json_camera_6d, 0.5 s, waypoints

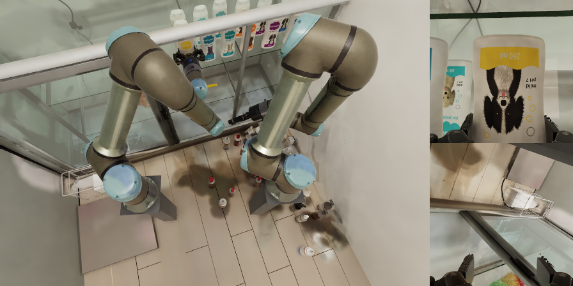R 94 -117 1164, -79 24 56, -50 26 -82, 69. L -135 -447 1046, -23 -80 56, -97 21 -10, 71. Camera 1642, 0 -41 -91
{"right": {"position": [0.094, -0.117, 1.164], "rotation": [0.342, 0.936, 0.088, -0.504, 0.261, -0.823], "gripper": 0.069}, "left": {"position": [-0.135, -0.447, 1.046], "rotation": [0.038, 0.568, 0.822, -0.972, 0.213, -0.102], "gripper": 0.071}}

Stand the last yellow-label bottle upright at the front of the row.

{"right": {"position": [0.094, -0.117, 1.164], "rotation": [0.348, 0.932, 0.096, -0.501, 0.272, -0.822], "gripper": 0.068}, "left": {"position": [-0.135, -0.446, 1.049], "rotation": [0.039, 0.566, 0.823, -0.971, 0.216, -0.103], "gripper": 0.037}}
